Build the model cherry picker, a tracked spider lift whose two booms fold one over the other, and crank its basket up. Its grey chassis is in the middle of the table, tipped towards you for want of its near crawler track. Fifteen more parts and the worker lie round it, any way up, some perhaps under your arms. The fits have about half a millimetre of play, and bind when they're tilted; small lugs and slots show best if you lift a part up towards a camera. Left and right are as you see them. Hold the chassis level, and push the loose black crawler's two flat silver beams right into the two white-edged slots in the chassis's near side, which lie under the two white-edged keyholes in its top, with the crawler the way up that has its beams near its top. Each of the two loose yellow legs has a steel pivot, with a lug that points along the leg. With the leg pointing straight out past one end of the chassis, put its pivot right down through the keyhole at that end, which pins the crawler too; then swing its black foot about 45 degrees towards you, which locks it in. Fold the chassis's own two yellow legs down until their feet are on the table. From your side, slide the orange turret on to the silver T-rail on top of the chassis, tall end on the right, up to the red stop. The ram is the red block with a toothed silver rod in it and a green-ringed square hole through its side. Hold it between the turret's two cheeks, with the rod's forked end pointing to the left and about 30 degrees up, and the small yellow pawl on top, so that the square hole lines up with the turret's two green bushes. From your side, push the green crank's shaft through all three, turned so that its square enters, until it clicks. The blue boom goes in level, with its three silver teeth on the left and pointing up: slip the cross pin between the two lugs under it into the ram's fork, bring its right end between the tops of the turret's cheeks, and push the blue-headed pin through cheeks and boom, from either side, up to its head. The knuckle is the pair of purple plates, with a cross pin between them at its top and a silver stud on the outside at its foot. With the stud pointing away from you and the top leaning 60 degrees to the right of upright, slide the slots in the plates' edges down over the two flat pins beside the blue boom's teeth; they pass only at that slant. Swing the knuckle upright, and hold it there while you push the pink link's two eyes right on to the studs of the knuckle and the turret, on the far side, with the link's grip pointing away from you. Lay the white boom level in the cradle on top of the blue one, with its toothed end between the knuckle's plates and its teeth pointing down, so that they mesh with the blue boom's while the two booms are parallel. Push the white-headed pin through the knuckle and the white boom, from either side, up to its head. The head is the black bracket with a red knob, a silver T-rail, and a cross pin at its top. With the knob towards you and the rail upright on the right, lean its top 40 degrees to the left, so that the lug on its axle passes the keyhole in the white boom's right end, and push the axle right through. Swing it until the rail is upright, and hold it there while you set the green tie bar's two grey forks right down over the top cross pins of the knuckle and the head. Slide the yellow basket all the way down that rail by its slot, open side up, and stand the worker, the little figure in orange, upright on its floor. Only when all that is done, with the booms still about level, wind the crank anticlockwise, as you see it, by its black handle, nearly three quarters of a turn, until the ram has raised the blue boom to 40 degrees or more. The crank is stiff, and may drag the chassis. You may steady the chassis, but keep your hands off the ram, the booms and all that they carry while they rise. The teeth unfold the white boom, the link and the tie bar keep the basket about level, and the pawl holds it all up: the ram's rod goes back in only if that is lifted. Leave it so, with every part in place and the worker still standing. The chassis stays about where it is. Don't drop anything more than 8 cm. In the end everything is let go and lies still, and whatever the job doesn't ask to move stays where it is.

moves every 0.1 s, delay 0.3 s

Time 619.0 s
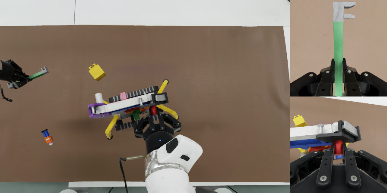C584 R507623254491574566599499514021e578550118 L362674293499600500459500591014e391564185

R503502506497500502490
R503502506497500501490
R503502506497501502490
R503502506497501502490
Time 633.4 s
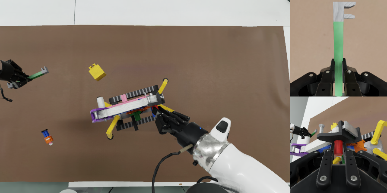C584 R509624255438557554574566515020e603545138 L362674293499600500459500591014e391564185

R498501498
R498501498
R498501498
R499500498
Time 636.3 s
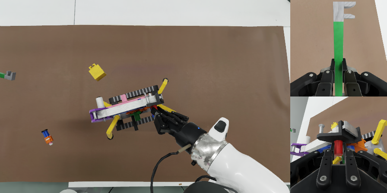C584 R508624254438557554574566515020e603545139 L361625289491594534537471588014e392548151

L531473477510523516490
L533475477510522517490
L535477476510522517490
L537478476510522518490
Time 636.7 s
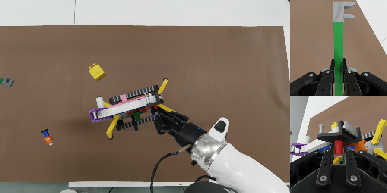C584 R508624254438557554574566515020e603545139 L369616286488589544560471575014e394547140

L538479476510522518490
L540480475510522519490
L541481475510521519490
L542483475510521520490
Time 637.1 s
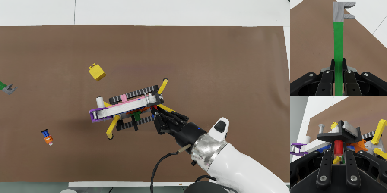C584 R508624254438557554574566515020e603545139 L378609282484583554578478558014e395547130

L543484475510520520490
L544486475510520521490
L544486475509520521490
L544488475509519522490
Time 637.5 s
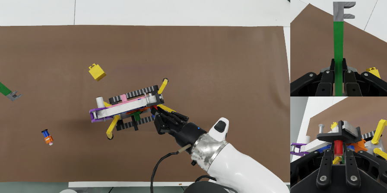C584 R508625254438557554574566515020e603545139 L390603278481575563591490540014e397548121

L543488476509518522490
L543489476509517523490
L542490477509517524490
L541492477509517525490
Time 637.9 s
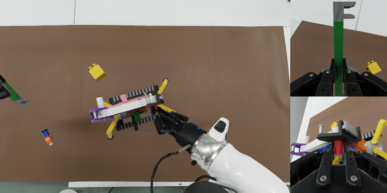C584 R508625254438557554574565515020e603545139 L404599274479567571597507522014e399550113

L541493477509516525490
L541494477508515525490
L541495478508514525490
L541495478508514526490
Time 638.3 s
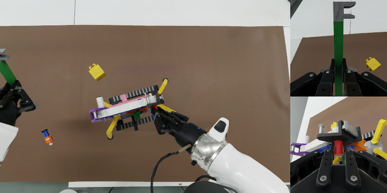C584 R508625254438557554574565515020e603545139 L418596270477557579596528507014e404552108

L540496479508513526490
L540498480508513526490
L539499480508512526490
L538500481508511527490
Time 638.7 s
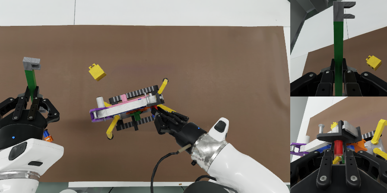C584 R508625254438557554574565515020e603545139 L432594266475548584586550497014e409554104

L537500482508510527490e520515481
L536500483508508528490e520514483
L535498485509507527490
L536498487509506527490
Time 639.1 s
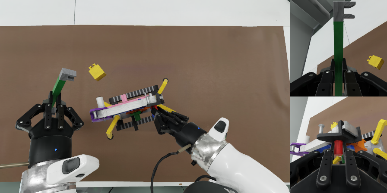C584 R508625254438557554574565515020e603545138 L445595263475537590570571490014e415556101

L535498488509506527490
L534499490509505527490
L533499491508505528490
L533500492508505529490
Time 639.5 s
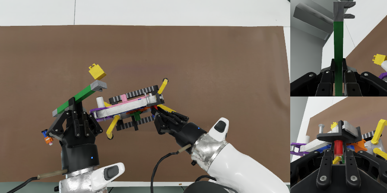C584 R508625254438557554574565515020e603545138 L458596259474526593548587489014e420558100

L533502493508504530490
L533504495507503526490
L530505496506503521490
L526504498505503517490
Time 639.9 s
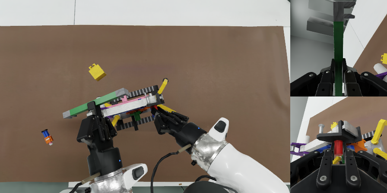C584 R508625254438557554574565515020e603545138 L469598257472514595523597493014e426561100

L521503499504502514490
L514505500503502510490
L510507500503502507490
L507509500502502505490
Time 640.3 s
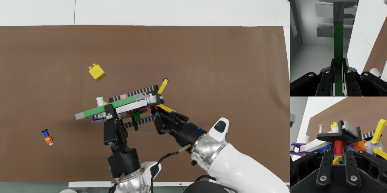C584 R508625254438557554574565515020e603545138 L478600256472506596507600496014e432563101

L505509500502502504490e505502502
L505509500502502504490
L505510500502502503490
L505510501502502502490
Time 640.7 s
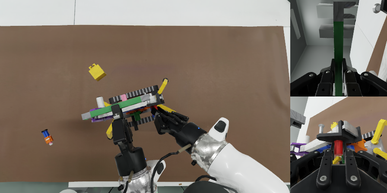C584 R508625254438557554574565515020e603545138 L480602256472504596504600497014e434563102

L504508501502502502490
L502506501
L501505501
L501505501
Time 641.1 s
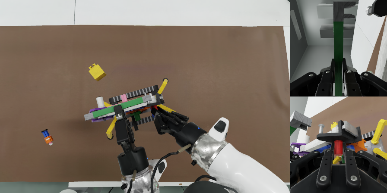C584 R508625254438557554574565515020e603545138 L482604256472503596502600497014e435564103

L501504501
L500505500
L499505500
L498505500
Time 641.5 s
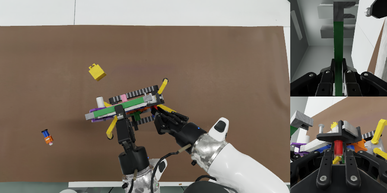C584 R508625254438557554574566515020e603545138 L482604256472502596501600498014e436564103

L498504499
L498502499
hold
hold
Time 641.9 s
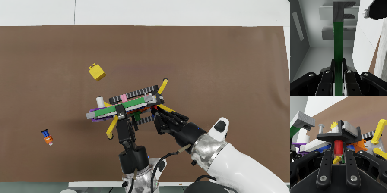C584 R508625254438557554574566515020e603545138 L482605256473501596501600499014e436564103

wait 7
L500503500498501500490
L499507500496502501490
L499509500497502501490
L499509500499502501490
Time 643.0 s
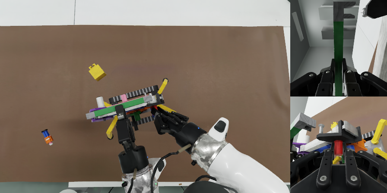C584 R508625254438557554574566515020e603545138 L482605256473502596501600499014e436564103

L499509500500502499490
L500509501500501497490
L500509501498500497490
L501509501497500498490
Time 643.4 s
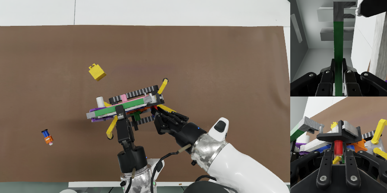C584 R508625254438557554574566515020e603545138 L482608256475503597501600497014e436564103

L502509502496499501490
L502509503496498502490
L502509501497497503490
L502508499499497504490
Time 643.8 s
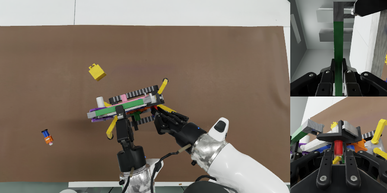C584 R508625254438557554574566515020e603545138 L482609256476504597502600496014e435564103

L499507499501497504490
L498507500502497502490
L498510501501498501490
L498511501500499499490
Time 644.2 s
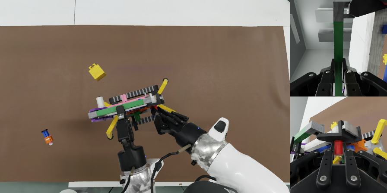C584 R508625254438557554574565515020e603545138 L482611256476505597502600496014e435563104

L500512501499499500490
L501513500498500501490
L501513500
L501513500
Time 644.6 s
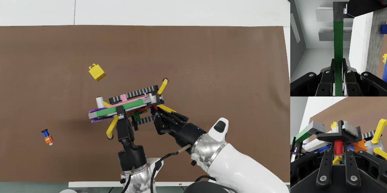C584 R508625254438557554574565516020e603545138 L481611256475505597502600496014e436563104

L501513500
L501513500
L501512500
L500512500
L500512500
L500512500
L500512500
L500512500
L501509501497501502490
L501505502496502502490
L500506503496503502490
L498506504496503502490
L496506501496500502490
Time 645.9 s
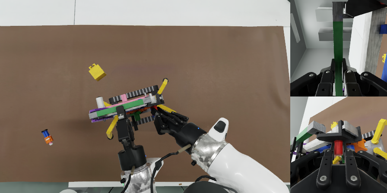C584 R508625254438557554574565515020e603545138 L482612256475505597502600496014e436563104

L493503499497496502490
L494503496498494502490
L495503493498493502490
L498503493498495502490
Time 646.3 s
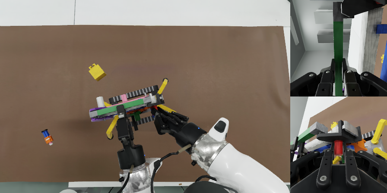C584 R508625254438557554574565515020e603545138 L482613256477506597501600494014e436563104

L501503493498498502490
L503504496497501502490
L506504498497504501490
L505504501497504501490
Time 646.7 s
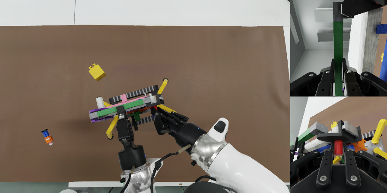C584 R508625254438557554574565516020e603545138 L482613256476506597502600494014e436563104

L505505503498504501490
L501505503498500501490
L498505504498496501490
L496506503498494501490
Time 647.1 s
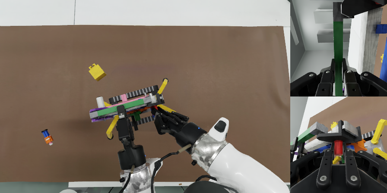C584 R508625254438557554574565515020e603545138 L482613256478506597501600494014e436563104

L493506501498493501490
L493506499498494501490
L493506497497497501490
L495506496497500501490
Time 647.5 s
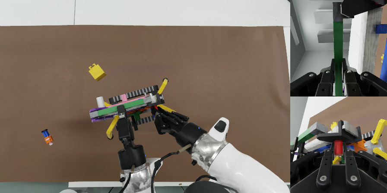C584 R508625254438557554574565515020e603545138 L482613256476506597501600494014e436563104

L497507494497502501490
L499507495497502501490
L500507497497501501490
L500508498498499501490
